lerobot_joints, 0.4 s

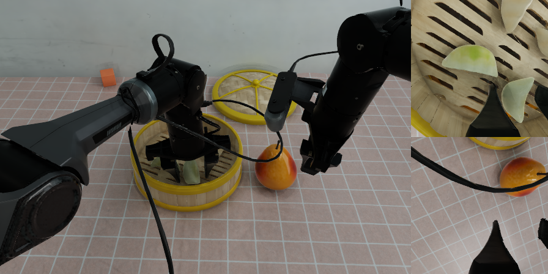R joints 20 105 -88 0 66 -47, 381 -155 148, 19 7 -98, 91 -38 15, 49. L joints -31 137 -122 0 72 -37, 439 37 44, 10 -6 -99, 11 -99 7, 49. Camera 5 12 532, 74 0 -68, -1 -100 -1
{"right_j1.pos": 20.0, "right_j2.pos": 105.1, "right_j3.pos": -87.9, "right_j4.pos": -0.4, "right_j5.pos": 65.9, "right_j6.pos": -47.0, "right_grip.pos": 49, "left_j1.pos": -30.8, "left_j2.pos": 137.3, "left_j3.pos": -121.6, "left_j4.pos": 0.2, "left_j5.pos": 71.8, "left_j6.pos": -37.3, "left_grip.pos": 49}

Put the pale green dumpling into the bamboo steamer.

{"right_j1.pos": 20.0, "right_j2.pos": 105.1, "right_j3.pos": -87.9, "right_j4.pos": -0.4, "right_j5.pos": 65.9, "right_j6.pos": -47.0, "right_grip.pos": 49, "left_j1.pos": -30.5, "left_j2.pos": 131.5, "left_j3.pos": -117.9, "left_j4.pos": 0.4, "left_j5.pos": 71.7, "left_j6.pos": -37.1, "left_grip.pos": 49}
